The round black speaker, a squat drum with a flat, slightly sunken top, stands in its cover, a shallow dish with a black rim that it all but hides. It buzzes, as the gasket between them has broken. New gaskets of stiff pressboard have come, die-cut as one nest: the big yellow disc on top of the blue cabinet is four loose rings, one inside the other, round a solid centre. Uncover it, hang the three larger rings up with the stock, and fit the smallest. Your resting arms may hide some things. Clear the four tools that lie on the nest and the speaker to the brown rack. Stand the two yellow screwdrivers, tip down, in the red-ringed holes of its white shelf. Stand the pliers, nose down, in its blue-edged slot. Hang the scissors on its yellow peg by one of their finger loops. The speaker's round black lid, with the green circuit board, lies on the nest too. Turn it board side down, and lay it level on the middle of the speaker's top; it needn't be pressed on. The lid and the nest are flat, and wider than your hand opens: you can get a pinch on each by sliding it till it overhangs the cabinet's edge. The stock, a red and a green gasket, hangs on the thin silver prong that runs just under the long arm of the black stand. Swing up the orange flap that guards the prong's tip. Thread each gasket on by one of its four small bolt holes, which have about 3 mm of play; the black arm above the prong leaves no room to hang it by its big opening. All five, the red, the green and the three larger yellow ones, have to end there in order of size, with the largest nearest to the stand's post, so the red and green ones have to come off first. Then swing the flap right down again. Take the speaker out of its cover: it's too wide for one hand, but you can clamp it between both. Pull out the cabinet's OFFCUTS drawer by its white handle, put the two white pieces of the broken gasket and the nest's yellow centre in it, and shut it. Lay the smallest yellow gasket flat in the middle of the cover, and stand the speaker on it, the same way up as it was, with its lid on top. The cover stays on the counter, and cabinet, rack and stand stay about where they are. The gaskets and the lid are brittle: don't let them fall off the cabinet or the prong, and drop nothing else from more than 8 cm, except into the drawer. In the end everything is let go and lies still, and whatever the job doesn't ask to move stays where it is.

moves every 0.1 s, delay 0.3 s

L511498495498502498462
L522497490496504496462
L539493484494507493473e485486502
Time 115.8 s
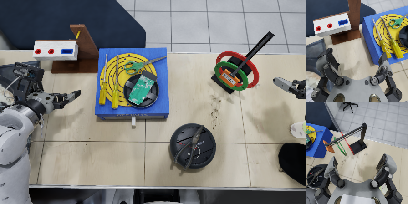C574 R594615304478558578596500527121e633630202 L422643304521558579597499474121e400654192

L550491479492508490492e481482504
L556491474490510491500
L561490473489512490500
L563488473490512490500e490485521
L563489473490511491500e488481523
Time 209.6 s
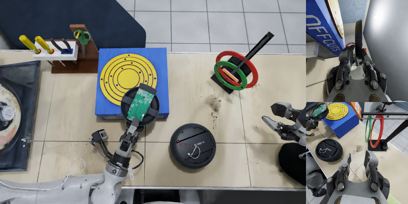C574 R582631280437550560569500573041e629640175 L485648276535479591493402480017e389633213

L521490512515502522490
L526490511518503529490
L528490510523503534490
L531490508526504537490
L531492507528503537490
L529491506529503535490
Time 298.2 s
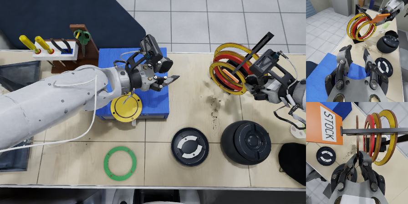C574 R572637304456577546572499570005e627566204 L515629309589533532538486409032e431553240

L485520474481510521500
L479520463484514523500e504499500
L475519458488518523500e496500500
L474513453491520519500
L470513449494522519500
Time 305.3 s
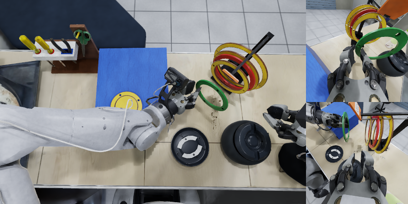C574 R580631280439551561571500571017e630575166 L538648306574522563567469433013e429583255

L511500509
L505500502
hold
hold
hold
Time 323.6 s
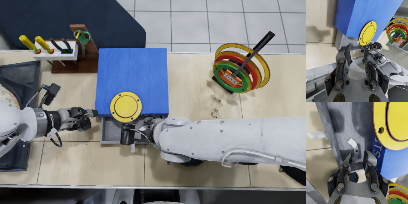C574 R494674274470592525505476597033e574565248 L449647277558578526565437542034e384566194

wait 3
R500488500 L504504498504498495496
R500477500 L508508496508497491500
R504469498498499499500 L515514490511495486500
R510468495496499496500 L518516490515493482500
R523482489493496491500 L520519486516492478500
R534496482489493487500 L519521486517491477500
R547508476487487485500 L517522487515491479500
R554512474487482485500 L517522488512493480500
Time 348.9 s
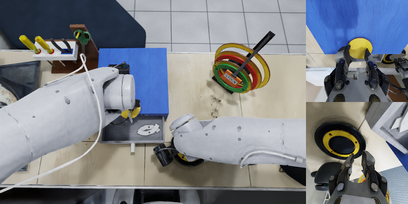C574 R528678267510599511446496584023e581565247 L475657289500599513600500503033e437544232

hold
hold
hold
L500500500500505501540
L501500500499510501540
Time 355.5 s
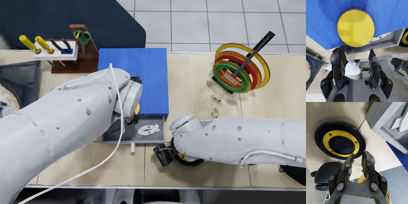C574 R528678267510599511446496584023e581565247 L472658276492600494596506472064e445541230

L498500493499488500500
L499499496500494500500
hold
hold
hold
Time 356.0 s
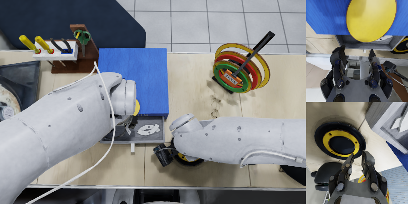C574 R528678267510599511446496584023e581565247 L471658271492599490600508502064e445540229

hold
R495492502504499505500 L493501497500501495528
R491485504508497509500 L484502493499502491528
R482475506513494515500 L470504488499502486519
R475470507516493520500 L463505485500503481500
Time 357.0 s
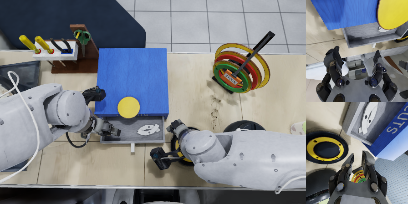C574 R515665272476588540446453570023e592563241 L455660264522597489597478495092e420542221

R457504496522495520500 L496501499e500500500
R459510494519495517500
R459512496518495515500
R467512497514496510500e457541518
R474511496510496507500e480542514
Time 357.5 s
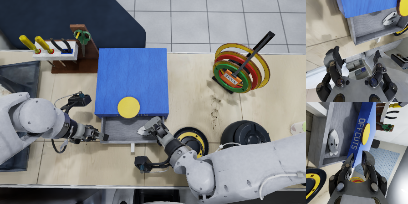C574 R493657275442544569472410534023e581571250 L448661261534593489594465494092e409545216

R488507500504499505500
R496506499
hold
hold
hold
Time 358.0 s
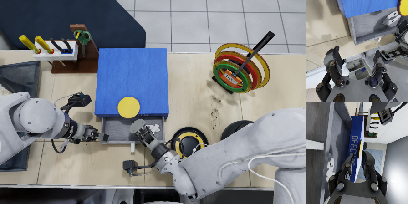C574 R481659274434521572486402515023e564586257 L448661261534594489594466494092e410545216

hold
R495500506
R489500512
R488498514e514514504
R490498511e517517504
R493499511
R493499510
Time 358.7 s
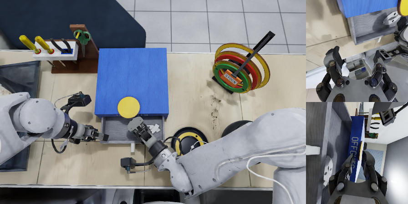C574 R478660277433521572485402515023e564587257 L448661261534594489594466494092e410545216

R496499506499501500478
R498499502500501500478
R499499501500500500488
R500500500500500500494e504503500
R501501500499500499495
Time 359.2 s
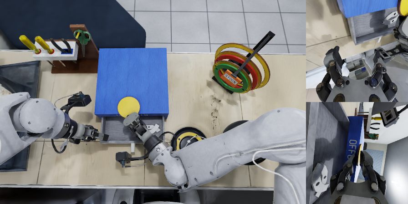C574 R475659281434521572486402515010e567591258 L448661261534594489594466494092e410545216

R501501500499500500495
R501497500
R501494499
R501488499
R501485500
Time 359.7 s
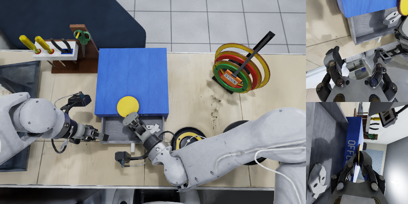C574 R474659281434521572486402515006e568591258 L448661261534594489594466494092e410545216

R500484500
R500483501
R500489500
R500494500
hold
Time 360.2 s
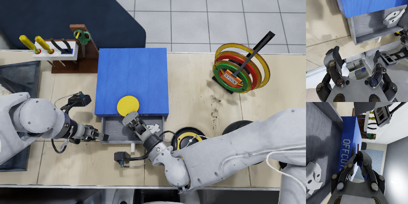C574 R475653281434521572486402516005e570588258 L448661261534594489594466494092e410545216

Re504503501
Re504503501
hold
hold
hold
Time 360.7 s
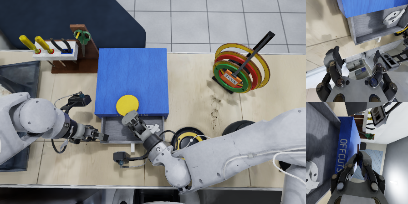C574 R475652281434521572486402515005e572587257 L448661261534594489594466494092e410545216

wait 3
R501498497499496497496
R503495493498491495496
R506491492498486492496
R508491492499482490496
R510490494499481490496
R510492495499481489496
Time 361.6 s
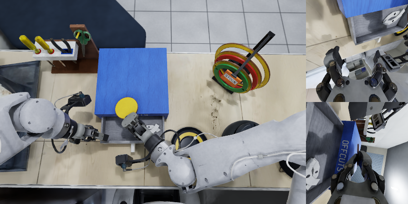C574 R474651278428527564479404516005e577583256 L448661261534594489594466494092e410545216

R510491496499481489496
R510491498498481489496
R509492499498481490496
R508494499498481490496
R505500498497480489496
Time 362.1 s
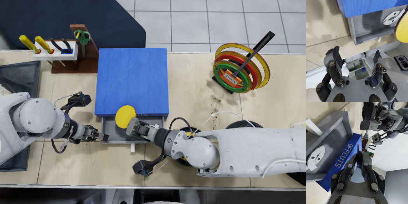C574 R477649270416545531455411507005e591571247 L448661261534594489594466494092e410545216

R501503498497480489496
R495514497497482490496
R491521497497484491496
R493529497498490494496
R495531501499496497496
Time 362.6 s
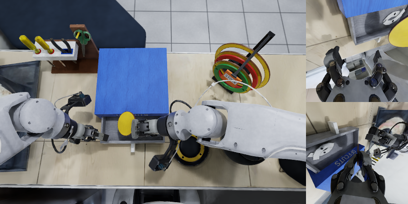C574 R480649266421562497439421492005e590565244 L448661261534594489594466494092e410545216

R499531500
R500528501
R500524501
R500521502
R500512501500500500520
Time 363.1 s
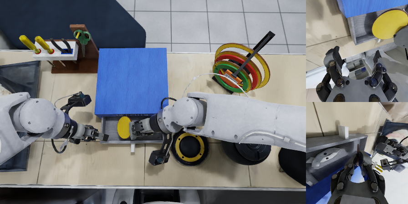C574 R477662266427567485434426486005e581570250 L448661261534594489594466494092e410545216

R501505501500500500520
R500501501500500500516
hold
hold
hold
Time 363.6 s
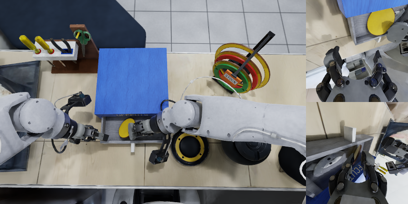C574 R477669266427567485435426486022e579574252 L448661261534594489594466494092e410545216

hold
R507495501
R513489502
R516485505
R515486505
R509492503
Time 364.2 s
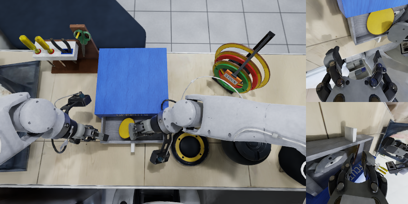C574 R479668266427567485434426487024e580574252 L448661261534594489594466494092e410545216

R504497501
hold
hold
hold
R511495499498503499540 L507503492503502501513
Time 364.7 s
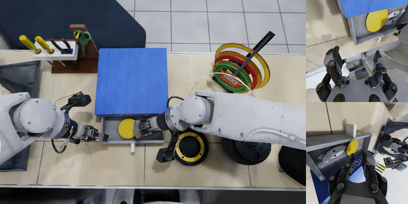C574 R483663267427567485435426487024e584570249 L448661261534594489594466494092e410544216

R520490498495507498540 L514506483506504503513
R534482498491512497540 L525509468505505505508
R544477497488515496540 L533511461504506507500
R553474496487520496538 L544517461503510512500
R558473494486523497524 L550523466503513517500
R561475492485524498509 L548528477505516516500e570501543
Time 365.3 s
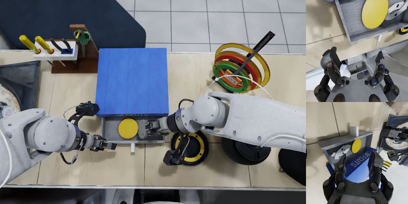C574 R493659266429569487430428502074e593567243 L455665253528596495595472488104e415542215

R560477492485525499500 L543530488508517514500e572509539
R561480491485526499500 L525528502508510508500
R561482491486526500500 L513526508505505501500
R561484492487526501500 L502516524510501497500
R560485493487526501500 L500507534515500494500
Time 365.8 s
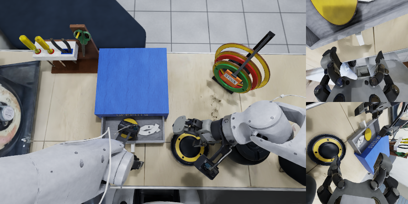C574 R523649262431572496436441549105e616562219 L476677244503600503595499468104e440542230

R561487495488525501500 L500501540519499493500
R563489496489524500500 L500500540519499493500
R566493497489523500500 L499500537517500494500
R569496498489523499500e475472473 L499501536516500494500
R569503498488522498500e476473488 L499501528511499496500
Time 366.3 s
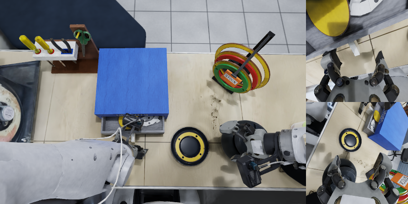C574 R555644257432573507466460585105e628565188 L479682259510596528594500465104e444547237

R570509498487522497500 L499501519506499497500
R566520497487520498500 L500500515503500498500
R562528498488519499500e497494523 L499499515e504499500
R549542499489516500500e504501534 L499499510e505498499
R540553498489513499500 L499498506
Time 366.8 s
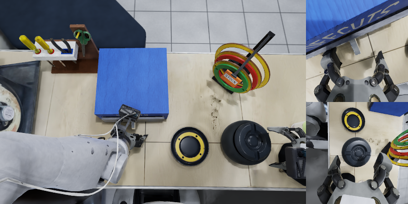C574 R588645255437576515501481598105e621556179 L478683272517587546594500465104e443552241

R523555497491508500500 L500499503
R512552499494506501500 L500499503
R505540500496504501500e512519523 L500499503
R503529500497502501500e506513520 L500499503
R502514499 L500499503
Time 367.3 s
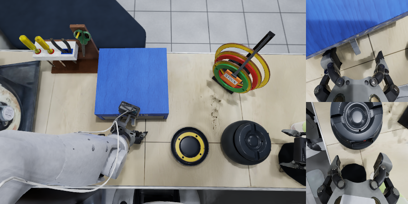C574 R608667255442580516523497597105e625560191 L478683274518587546594499465104e444551241

R500505500 L500499503
L500499503
L500499502
L500499502
L500499502
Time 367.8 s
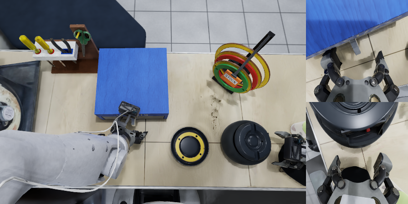C574 R609677255442580515525500597105e628566197 L478683274518587546594499465104e444551241

L500499502
L500499502
L500499502
L500499502
L500499502
L500499502
L500499502
L500490494
L501482486
L512488468492501502500
L522499453483502504500
L539500455479512503500
L550498461478520501500
L553491479483526497500
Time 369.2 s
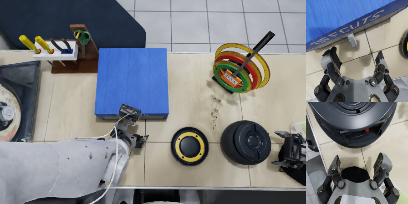C574 R609677255442580515525500597105e628566197 L480678267515590541594500466104e444547237

L552487490486530494500
L548487499490531492500
L546487502492531490500
L544490504494531488500
L545492506496530487500
